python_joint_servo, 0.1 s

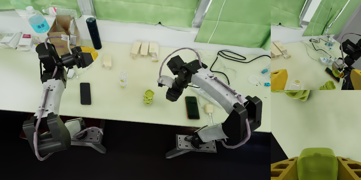R joints 32 84 70 -71 -4 -34, 218 -156 136, 4 11 -99, 92 -39 -1, 43. L joints 18 63 45 18 78 -32, 297 233 334, 49 -87 0, -74 -42 52, 79. Camera -161 25 852, 48 1 -88, 7 -100 2
right.servo_j([0.565, 1.465, 1.220, -1.237, -0.069, -0.593])
right.gripper.move(0.043)
left.servo_j([0.308, 1.094, 0.794, 0.317, 1.365, -0.564])
left.gripper.move(0.079)

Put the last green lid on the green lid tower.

right.servo_j([0.690, 1.579, 1.486, -1.359, -0.098, -0.670])
right.gripper.move(0.033)
left.gripper.move(0.078)
